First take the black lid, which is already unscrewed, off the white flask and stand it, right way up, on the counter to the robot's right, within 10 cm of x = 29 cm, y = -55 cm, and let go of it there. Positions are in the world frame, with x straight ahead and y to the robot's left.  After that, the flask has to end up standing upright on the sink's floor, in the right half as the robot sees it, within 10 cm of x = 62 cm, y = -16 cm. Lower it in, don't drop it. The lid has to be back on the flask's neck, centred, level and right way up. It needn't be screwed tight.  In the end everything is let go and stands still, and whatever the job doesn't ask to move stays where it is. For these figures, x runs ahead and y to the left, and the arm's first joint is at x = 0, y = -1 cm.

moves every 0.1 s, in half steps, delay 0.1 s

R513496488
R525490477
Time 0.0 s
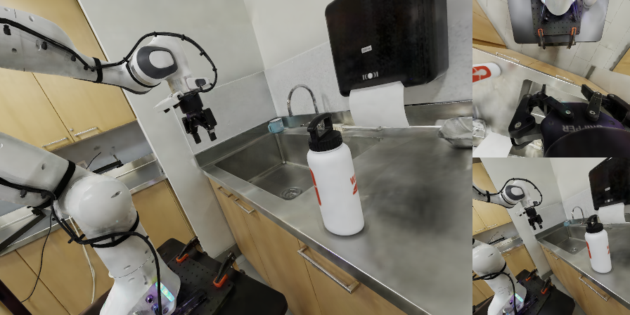C517 R460533426500600497426502568088e382451337

R554480454
R577470432
R603460405500500500500
R619454390
R629450382
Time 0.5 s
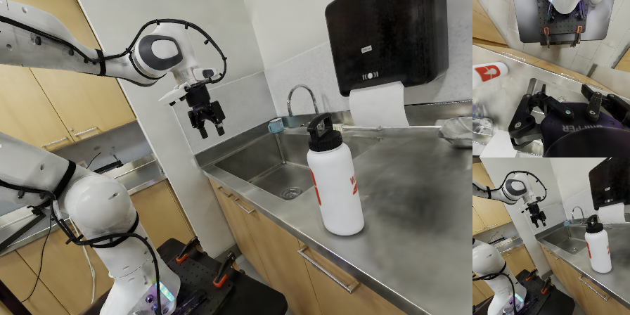C517 R473528415500600499428501569088e383450337

R633450379498500502500
R635454379
R637458379
R637464379496500501500
R639470380
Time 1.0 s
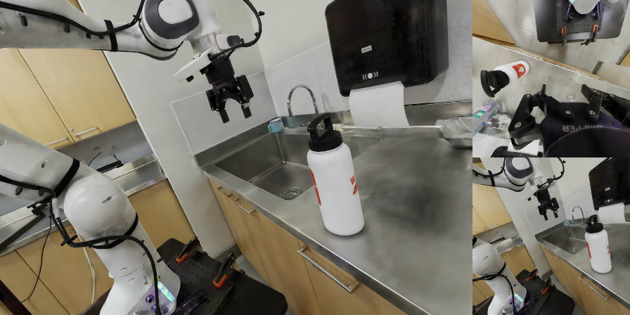C517 R498519393501600501429500570088e389449340

R642478378495498503500
R642486378493498503500
R637498383493498503500
R631506392495500505500
R612516415
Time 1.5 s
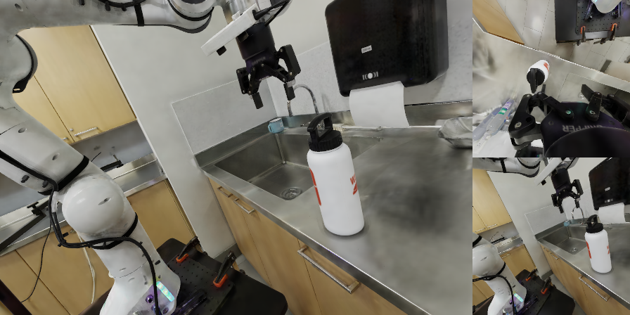C517 R522517370502600500430501571088e402447347

R598524432
R570530457
R550530476
R530520492
R518510500
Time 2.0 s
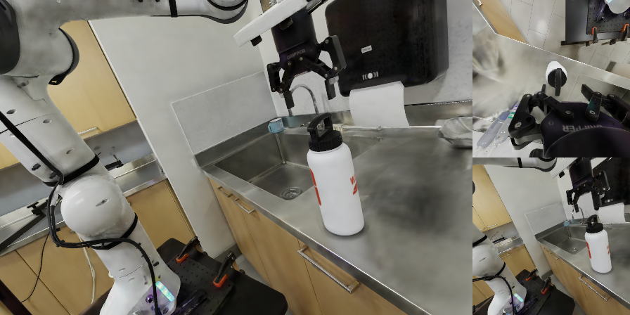C517 R534522361499600498430501571088e414447354

R512502500
R508498502505498497500
R508498502505498497500
R506500501
hold
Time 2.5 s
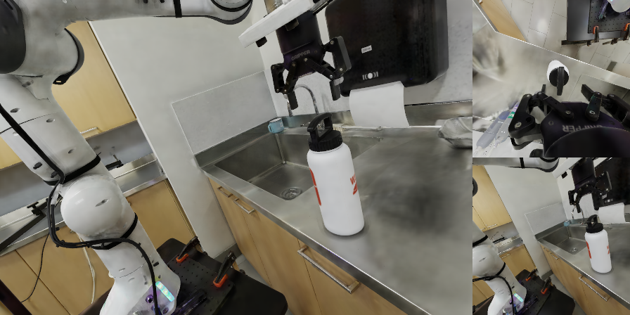C517 R535522361500600499430500571088e415447355

hold
hold
hold
R500514498500502500487
R503526496500502500488
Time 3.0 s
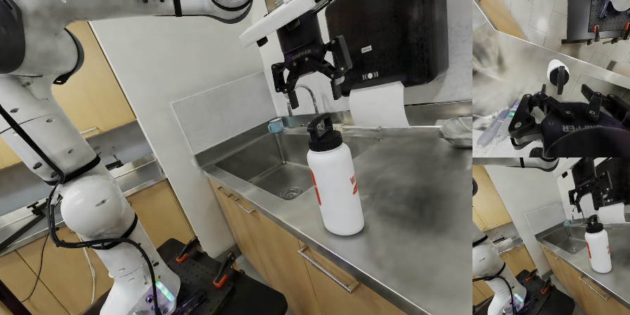C517 R535522361500600500429500571086e415447355

R501542494500504500472
R501554496500504500483
R498550498500504500471
R496542499502504500482
R494526501502502500490
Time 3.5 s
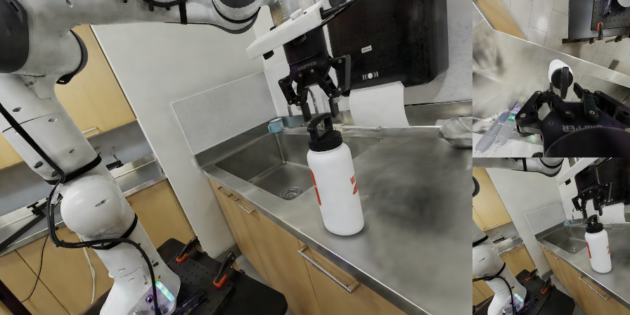C517 R536529360500600500430501572046e417448356

R494512501
R494506501
R494502501
R494502501
R494502501
R493502503
R493502503
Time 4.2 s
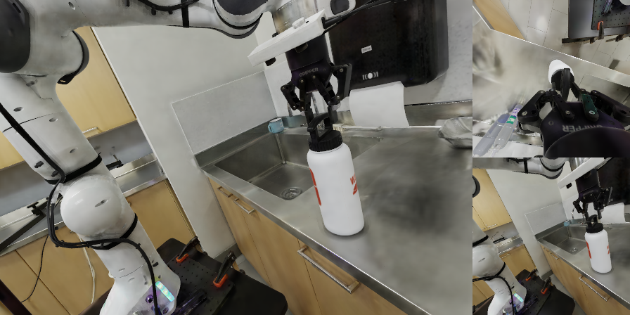C517 R536531360500600500431500572045e417448356

R495500503
R496498501
R496498501
R498498502
hold
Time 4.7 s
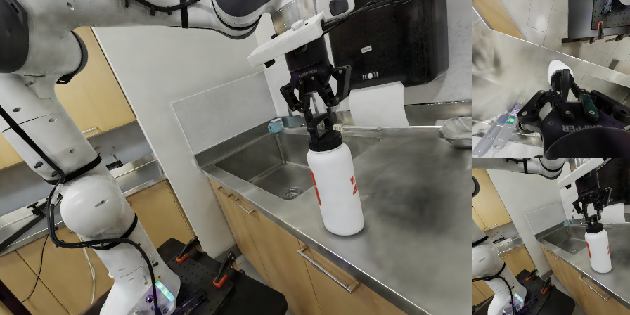C517 R536531360500600500431500572045e416448355

hold
hold
hold
R502500502498500500460
R502500502498500500460
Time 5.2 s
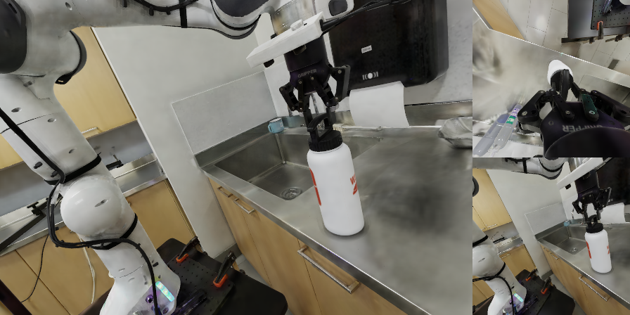C517 R536531360500600501431500572043e416448355

R500500502498500502460
R500500500498502502467
R500500500498502502477
R500500498498502502482
R500500498498500502482
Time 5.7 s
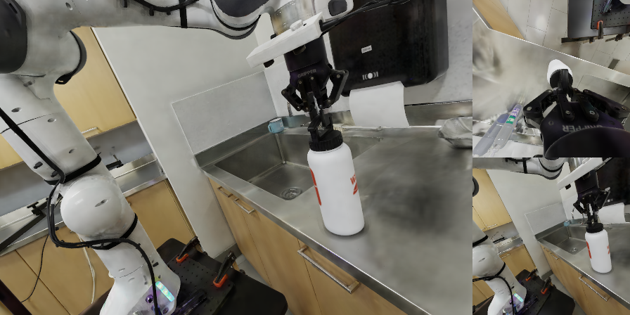C517 R536531360500600501431500572018e416448355

R500500498498500502482
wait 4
R501492496
R501484496
R500462498
R502442498
R510430482
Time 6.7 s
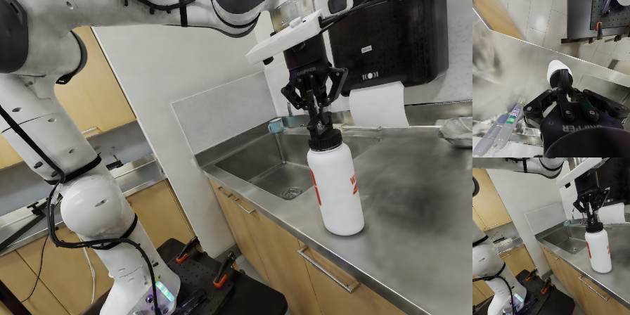C517 R535528361499600500431500572018e417448355

R518424465
R536442426
R554460389
R570490359
R580512351
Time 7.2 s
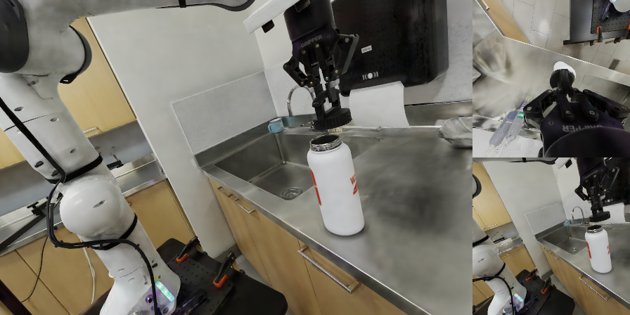C517 R540518347500600499432501574018e421449356

R582550360
R581578374
R572614401
R568636418502494498490
R555654440503494496490
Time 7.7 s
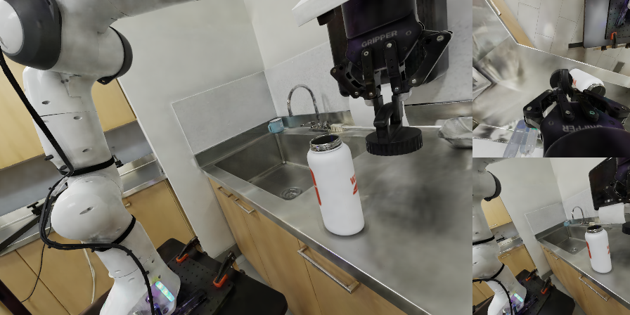C517 R550533324497600499433499574018e437455360

R544660456503496495490
R532666472504496493490
R521666486504496493490
R513650495506496493490
R509634498506496493490
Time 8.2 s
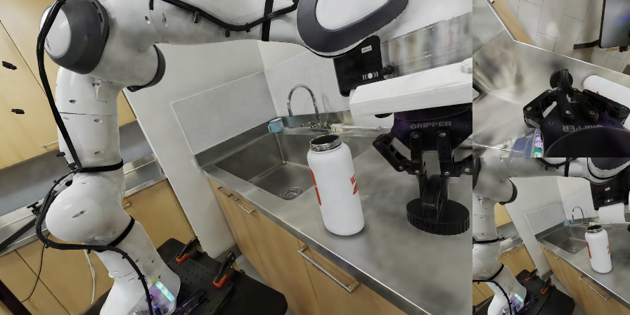C517 R555565319496600497432500573018e450463362

R509604498506496491490
R509582498506498491490
R509558498506498491490
R509544498508498491490
R507532497508498491490
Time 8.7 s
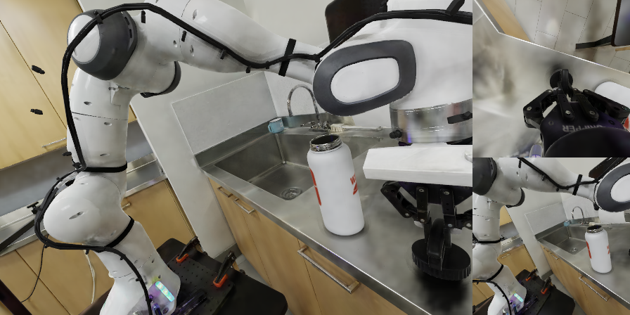C517 R555582319496600497432499573018e456469363

R507526497506498491490
R507520497506498491490
R506516499506498493490
R506510499506498493490
R507506497506498493490
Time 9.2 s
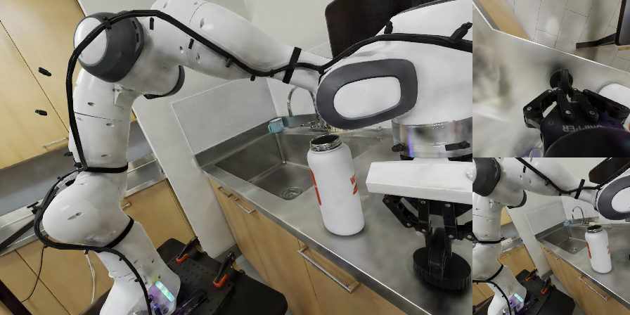C517 R555585319497600498432499573018e457470363

R507506497506498493490
R507506497506498493490
R507506497506498493490
R507506497506498493490
R506506499506498493490
R506506499504500493490
R506506499504500493490
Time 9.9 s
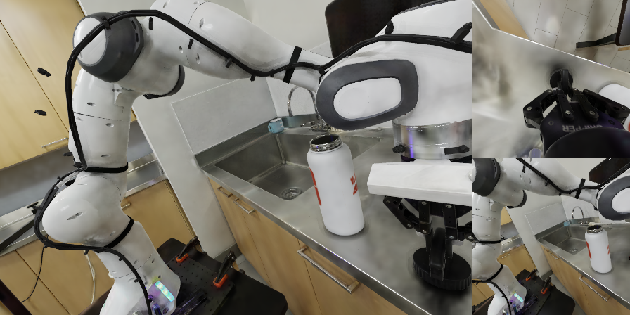C517 R555586318497600499431499573018e457470363

R506506499504500493490
R506506499504500493490
R506506499504500493490
R506506499504500493490
R506506499504500493522
R506506499504500493522
R506506499503500495522
R504504499503500495513
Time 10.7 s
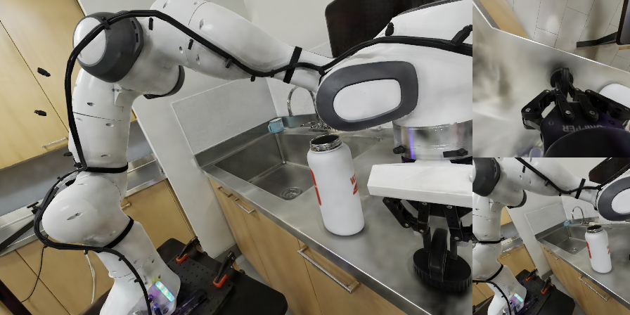C517 R556586319498600499431499573036e457470363

hold
hold
R498496502
R497496504
R497496504
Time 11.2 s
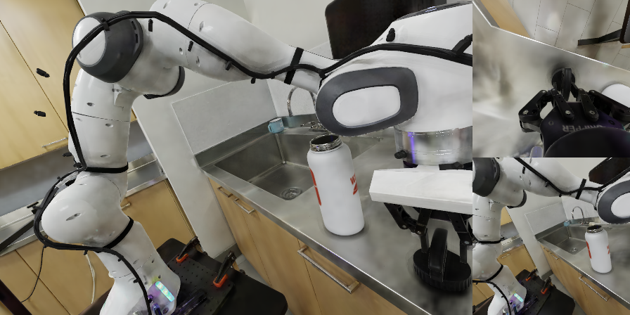C517 R556587318500600500431500573039e457470362

R497494504
R497494504
R497494504
R498478502500500500508
R498460502500500500508
R496422501500500502519
R494390501499500504513
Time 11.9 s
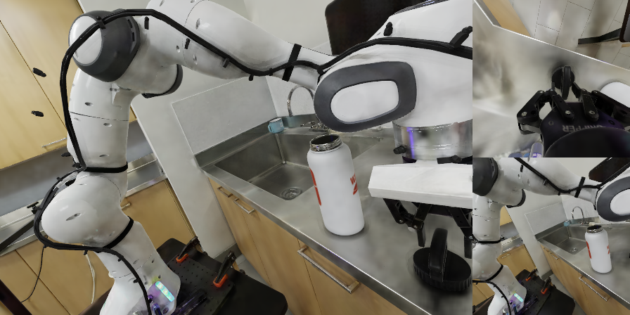C517 R557583319502600501431501573050e455468362

R487352501497500505524
R485324501497500505514
R479310514494502507524
R470308524494504507515
R459326549492506507514
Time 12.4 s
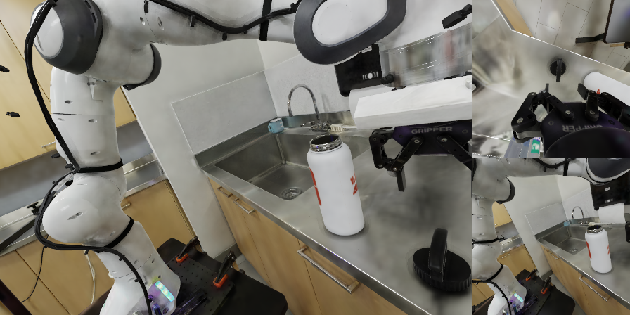C517 R556553322503600503429500571079e444460360

R449344569492506507508
R433388598492506509500
R422422619492506509500
R414466629492506507500
R407496634492506507500
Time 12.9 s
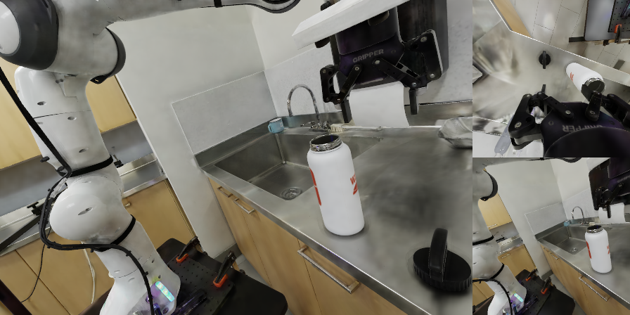C517 R548530342502600503429499571088e429452359

R415520613493506505500
R428532589493506503500
R451538549494506501500
R470540518494508499500
R485528495492508498500
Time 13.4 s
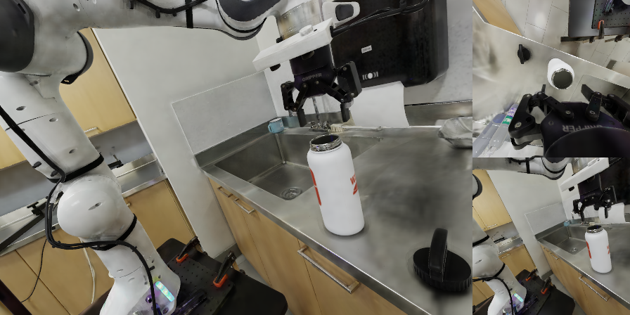C517 R536535362500600504429497570088e418448357

R495516485492508498500
R499504484492508500500
R503498484492506500500
R505498485492506500500
R505498485492506500500
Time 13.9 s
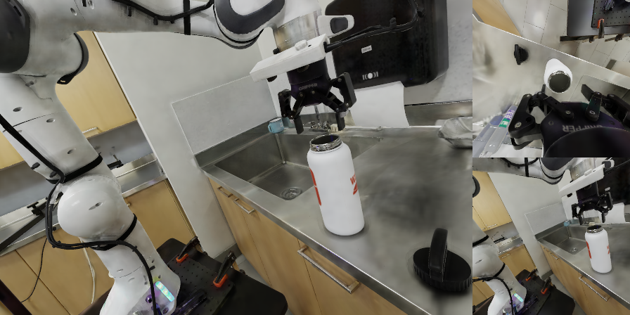C517 R535537362500600503429497571088e417448356

R505498487492506500500
R504498491494504499500
R504498493
R503498495
R503498496
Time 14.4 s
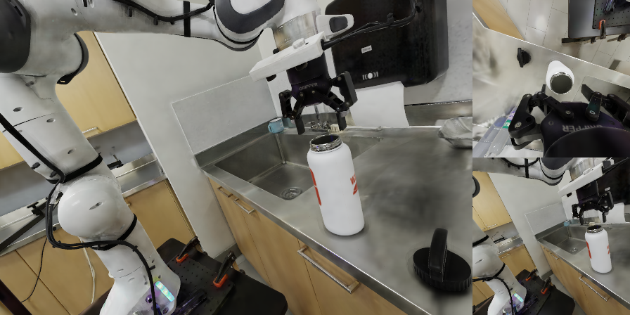C517 R535537360500600500431500572088e417448356

R502498498
hold
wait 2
R502518498
R503534496
R501546496
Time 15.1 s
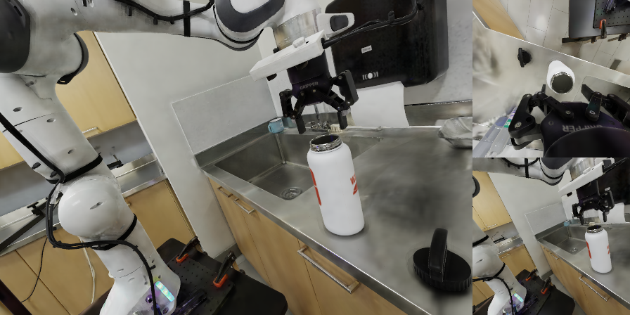C517 R535537360501600500431501573088e417448356

R500552498
R500542500
R500530502
R500518502
R500512502
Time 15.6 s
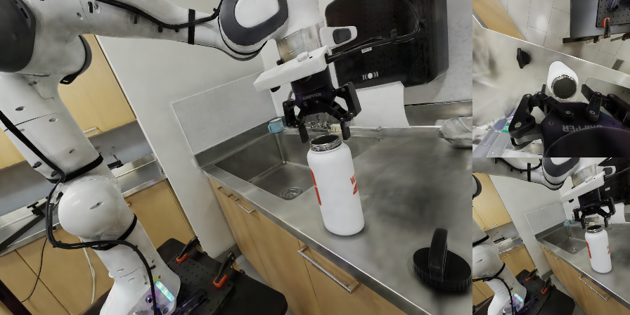C517 R535543360501600499431501573088e418448357

R500510502
R500510502
R500510502
R500508502
R502506502
R502504502
hold
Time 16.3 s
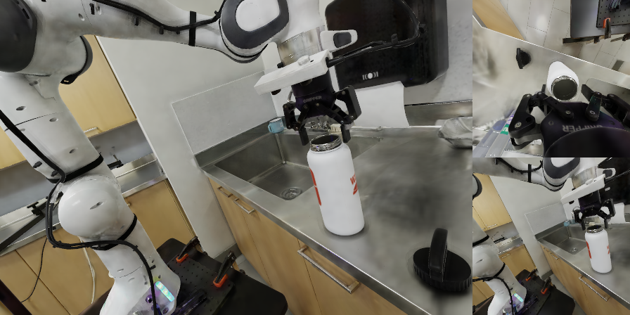C517 R535544360500600499431501572088e418448357

hold
hold
hold
hold
R500498498500500500460
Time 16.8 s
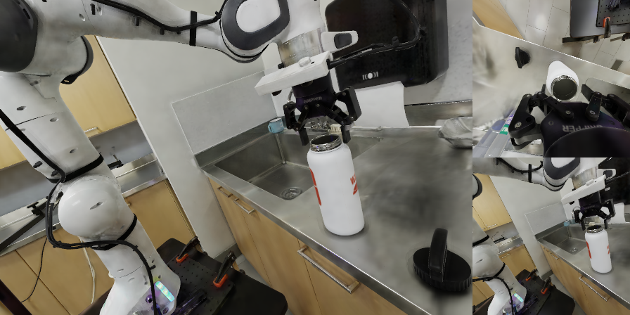C517 R535544360500600500431500572088e418448357

R500498500500500500460
R500498500500500500460
R502498500500500500460
R502498500500500500460
R500498500500500500460
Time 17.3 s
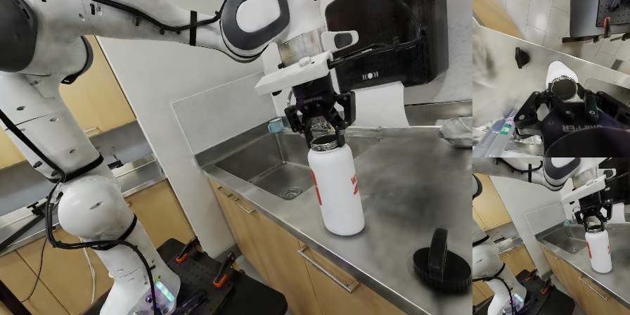C517 R535544360500600500431500572063e418448357

R500498500500500500460
R500498500500500500460
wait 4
R502488500
R502478500
R500454508
R498430518
R493426556
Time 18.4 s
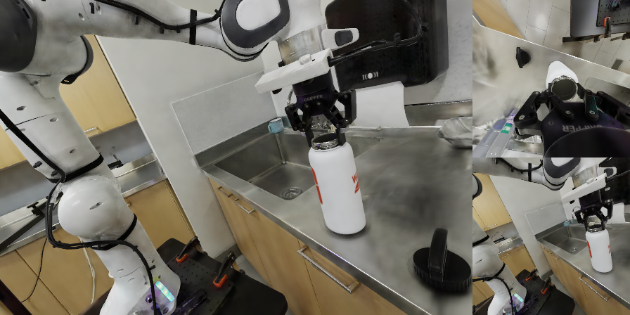C517 R536542360501600500431500572063e418448357

R487428591
R481448631
R478466655
R476480667
R476486667497506504490
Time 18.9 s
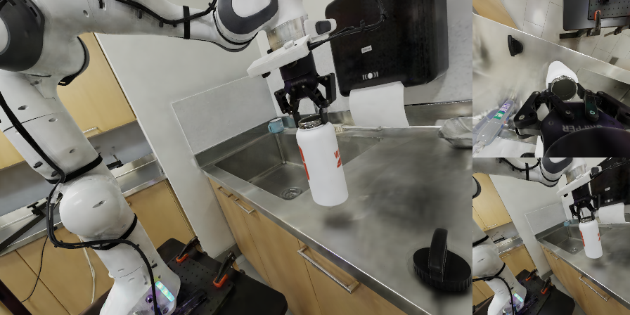C517 R535534383501600501429500571063e417448360

R480488663497506504490
R485490662497506504490
R489492663497506504490
R489492663497506504490
R491498663497506504490
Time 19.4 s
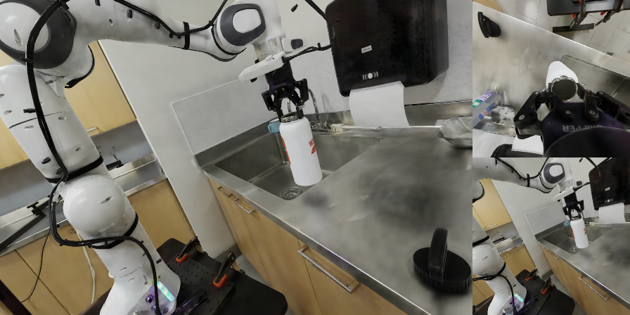C517 R531534414501600501429500571063e420449367

R491504663498506502490
R493532654496506501490
R493558644495506503490
R498596620496506501490
R503622603498506500490
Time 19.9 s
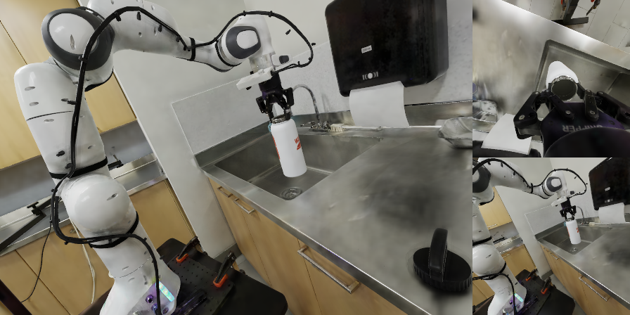C517 R528541443500600501429499571063e427454379

R507642575498506500490
R505652554498506500490
R502658531498506500490
R498660518
R494656509
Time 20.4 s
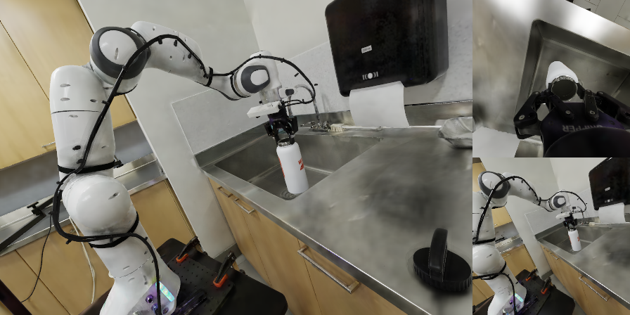C517 R529571453499600500430500571063e436462390

R493652505
R493630505
R495612503
R495584503
R495564503
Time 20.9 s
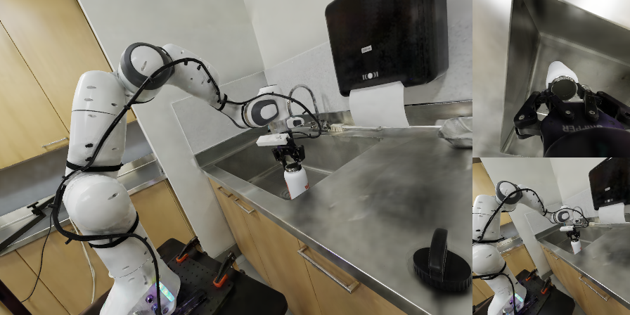C517 R529598453499600499431500572063e443470398

R495546503
R495534505
R495524505
R495518505
R495512505
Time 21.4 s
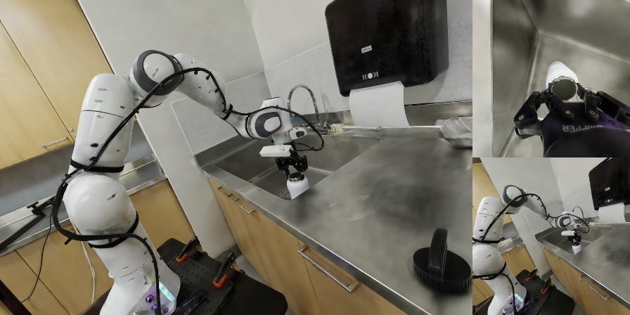C517 R529606453500600499431500573063e446474400

R497508505
R495508503
R495508503
R495508503
R495508503
R495508503
R493508503
R493508503
R494508501
R494508501
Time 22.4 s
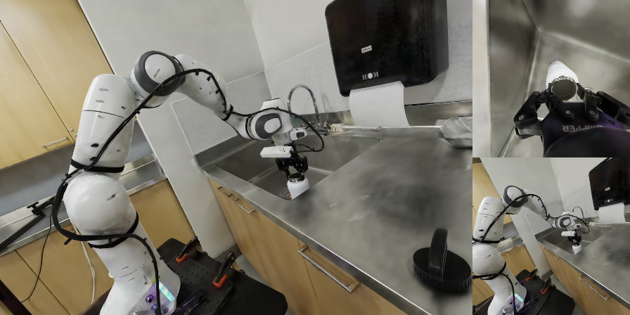C517 R529607454500600500431500573063e446475400

R494508501
R494508499
R494508499
R494508499
R494508499500500500525
R494508499500500500525
R494508499500500500525
R498502498500500500518
R505490495500500498509
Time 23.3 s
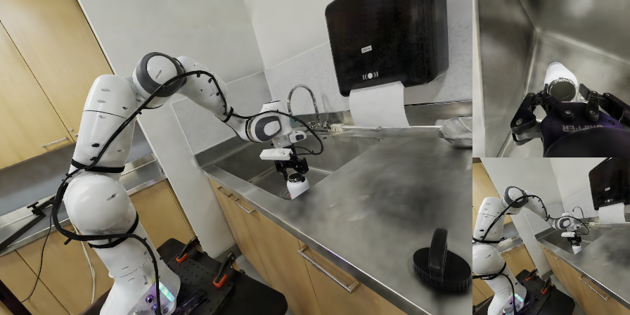C517 R527610454499600500431500572088e446475401

R507482495
R505480497
R503482496
R501486496
R497492495
